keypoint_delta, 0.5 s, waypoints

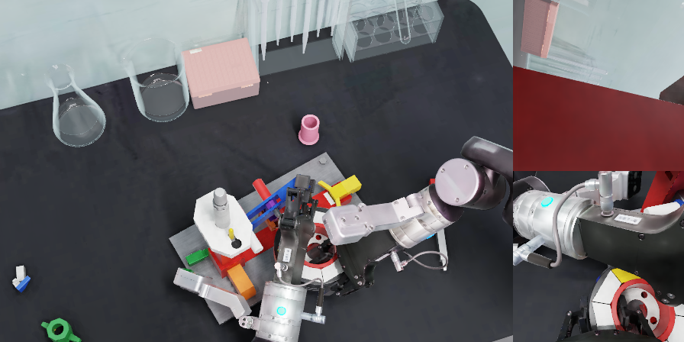R 100 1038 337, -67 70 -23, -31 1 95, 37. L 66 937 429, 19 -29 94, -34 -91 -22, 18. Camera 1089, 0 90 44, 100 0 0

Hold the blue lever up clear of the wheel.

R480499534487499536510498465 L500500500506517504494483496
